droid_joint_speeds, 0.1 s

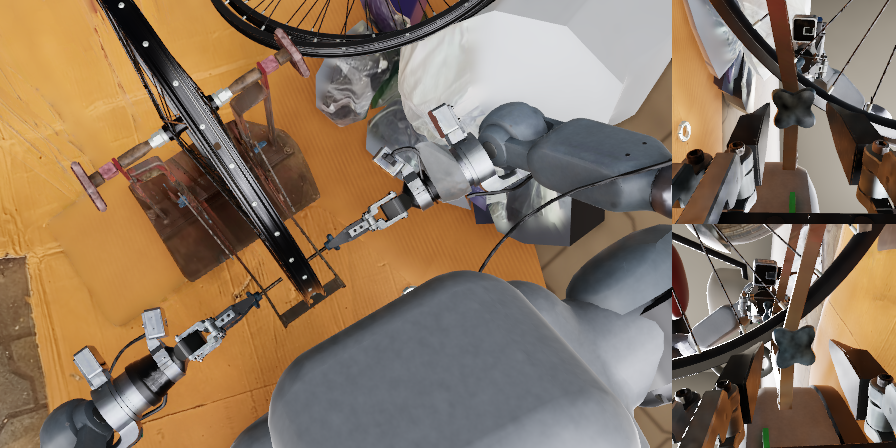R joints -60 44 -17 76 72 -35 -61, 247 -59 208, -1 99 -14, 15 -13 -98, 45. L joints 73 -45 5 -74 -74 38 67, 231 95 213, 15 -99 -3, 0 -3 100, 37. Camera 98 27 1428, 14 -8 -99, -50 -87 0

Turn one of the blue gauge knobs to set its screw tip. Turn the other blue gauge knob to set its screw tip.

[0.23, -0.12, -0.38, 0.00, 0.19, 0.14, 0.05, 0.55, -0.12, 0.11, 0.24, -0.01, 0.55, -1.64, 0.33, 0.82]
